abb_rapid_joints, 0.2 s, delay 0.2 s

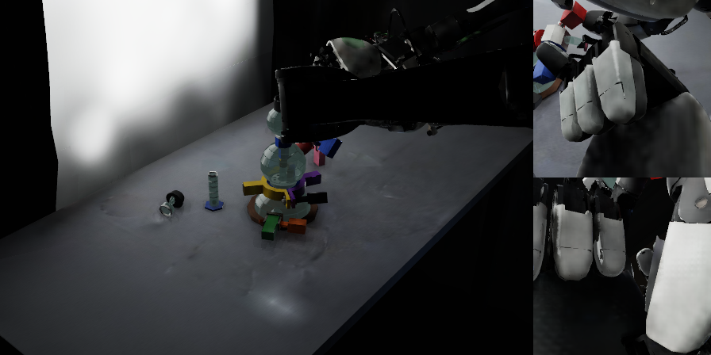R joints -35 -62 67 -47 51 -49, 446 -31 178, -7 58 -81, -25 -80 -55, 16, tips 44 94 67, 45 52 72, 27 74 5, 40 74 -9, 51 73 -27. L joints 25 -88 27 85 71 80, 361 20 221, 59 60 -54, 40 -80 -46, 29, tips 36 -100 69, 35 -45 71, 12 -75 5, 24 -76 -10, 38 -77 -26. Camera -248 942 737, 56 -66 -51, -76 -65 0
T_ROB_R: MoveAbsJ [-34.5,-61.7,67.3,-46.9,50.7,-48.8], vmax, fine, tool0;
T_ROB_R: g_MoveTo 15.5;
T_ROB_R: Set_thumb [43.6,94.1,66.9];
T_ROB_R: Set_index [45.4,51.7,71.8];
T_ROB_R: Set_middle [26.9,74.4,4.5];
T_ROB_R: Set_ring [40.3,74.3,-8.8];
T_ROB_R: Set_little [51.3,72.9,-27.1];
T_ROB_L: MoveAbsJ [25.5,-87.6,26.8,85.3,71.2,80.3], vmax, fine, tool0;
T_ROB_L: g_MoveTo 29.0;
T_ROB_L: Set_thumb [35.6,-100.4,69.1];
T_ROB_L: Set_index [35.0,-45.3,70.8];
T_ROB_L: Set_middle [12.3,-74.6,4.9];
T_ROB_L: Set_ring [24.2,-76.4,-9.7];
T_ROB_L: Set_little [38.0,-77.5,-25.8];

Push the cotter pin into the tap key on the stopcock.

T_ROB_R: MoveAbsJ [-35.1,-62.5,67.9,-46.2,51.1,-49.7], vmax, fine, tool0;
T_ROB_R: g_MoveTo 0.0;
T_ROB_R: Set_thumb [43.6,94.4,66.9];
T_ROB_R: Set_index [45.4,51.4,71.9];
T_ROB_R: Set_ring [40.3,74.3,-8.9];
T_ROB_L: g_MoveTo 34.8;
T_ROB_L: Set_thumb [35.7,-99.7,68.9];
T_ROB_L: Set_index [35.0,-46.0,70.5];
T_ROB_L: Set_little [37.9,-77.4,-25.9];
